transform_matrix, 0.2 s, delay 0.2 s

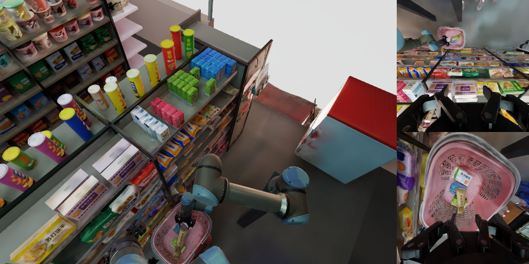R 352 160 -474, -16 37 -91, -92 -40 0, 55. L 382 358 314, 48 1 -88, -1 100 0, 88. Camera 159 252 1055, 33 -41 -85, -78 -62 0
right matrix: 0.368 -0.915 -0.164 0.352 -0.837 -0.403 0.369 0.160 -0.404 0.001 -0.915 -0.474; gripper: 0.055
left matrix: -0.876 -0.012 0.482 0.382 -0.009 1.000 0.007 0.358 -0.482 0.002 -0.876 0.314; gripper: 0.088

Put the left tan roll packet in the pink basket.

right matrix: 0.369 -0.915 -0.163 0.352 -0.837 -0.403 0.370 0.159 -0.404 0.000 -0.915 -0.464; gripper: 0.056
